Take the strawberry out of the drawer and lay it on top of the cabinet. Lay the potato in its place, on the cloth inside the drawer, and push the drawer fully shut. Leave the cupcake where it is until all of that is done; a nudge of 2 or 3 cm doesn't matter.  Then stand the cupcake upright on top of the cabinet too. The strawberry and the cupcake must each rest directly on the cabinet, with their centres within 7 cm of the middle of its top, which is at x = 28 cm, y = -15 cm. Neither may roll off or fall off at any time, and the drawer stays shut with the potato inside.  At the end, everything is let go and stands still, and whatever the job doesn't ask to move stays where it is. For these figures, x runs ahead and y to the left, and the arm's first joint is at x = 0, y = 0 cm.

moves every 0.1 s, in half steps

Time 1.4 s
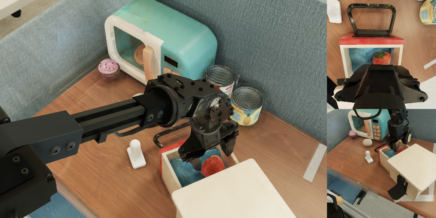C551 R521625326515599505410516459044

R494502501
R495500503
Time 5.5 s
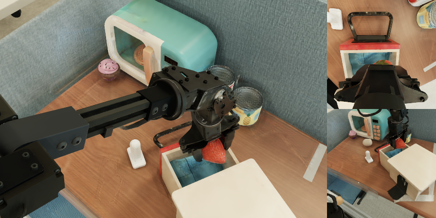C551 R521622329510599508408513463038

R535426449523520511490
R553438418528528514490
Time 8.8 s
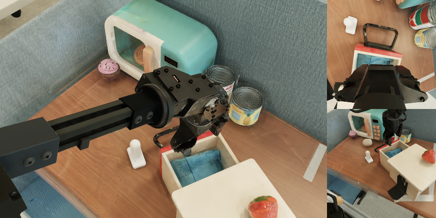C551 R516619330507597523419519445047

R415534614487436472500
R414540610488438474500
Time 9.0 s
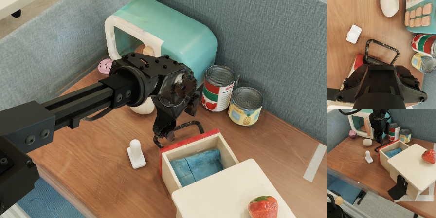C551 R506623344513597520441524423047

R414544610488438474500
R422542606491448478500
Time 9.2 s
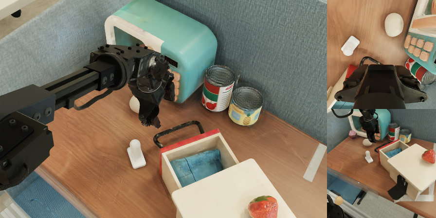C551 R499627354518596519460525412047

R423546602492456481500
R442540577493470487500
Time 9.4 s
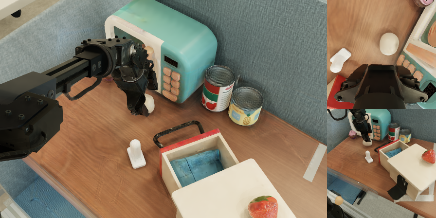C551 R492632363520596519474524406047

R458534557496480491500
R479522536499490494500
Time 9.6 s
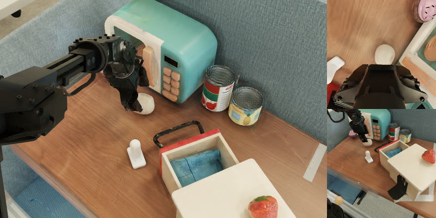C551 R489635367522596518480523405047

R490514519
R496504511
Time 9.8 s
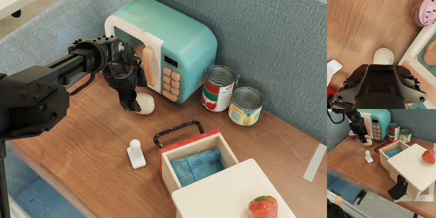C551 R489636368522596518481523404047

R498500509
R497498507
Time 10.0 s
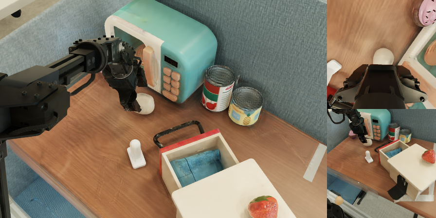C551 R489636368522596518481523404047

R497498507
R497498507
R497496507
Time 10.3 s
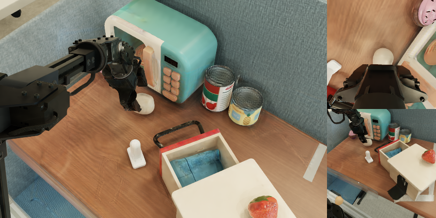C551 R489636369522596519481523405047

R497498507
R499500504
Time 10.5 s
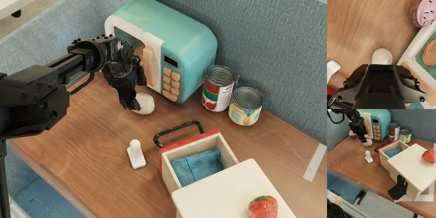C551 R488636369522596519481523405047

hold
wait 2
R508518498
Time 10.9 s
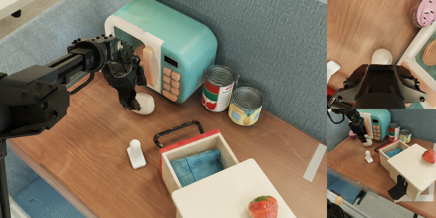C551 R488636369522596519481523405047

R515536494498504500500
R516544498
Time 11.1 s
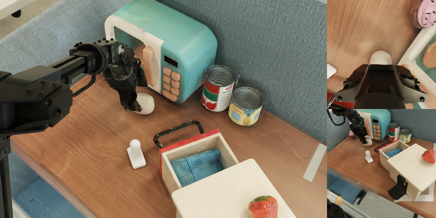C551 R489640370522595520481524405047

R514540507500502500500
R512530506
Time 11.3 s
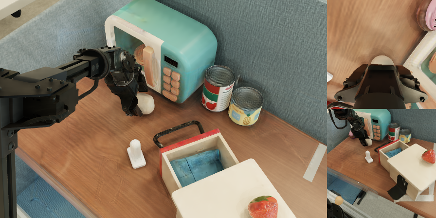C551 R489644371522595520482524405047

R509518502
R506508501500500498460
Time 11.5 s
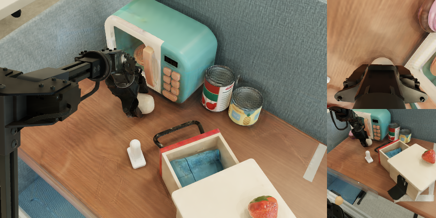C551 R489645372523595520482524405043

R506504499500500500460
R503502497500502500462
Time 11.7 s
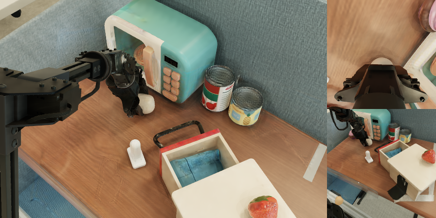C551 R489645372523595520483524405039

R503502497498502500462
R503500497498502500462
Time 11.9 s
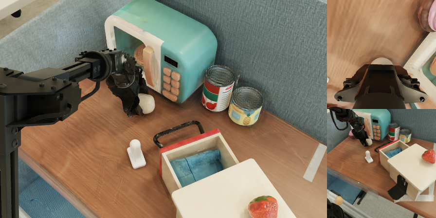C551 R489645372523595520482525405039

R491482490497502503490
R482464484497504505490
R504444454494520510490
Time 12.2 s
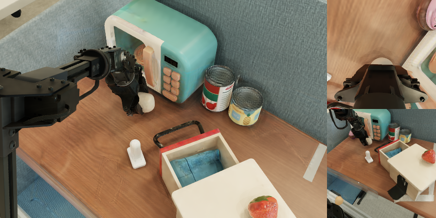C551 R489642370523596519480523405039

R529418430495538513490
R549418411496554517490
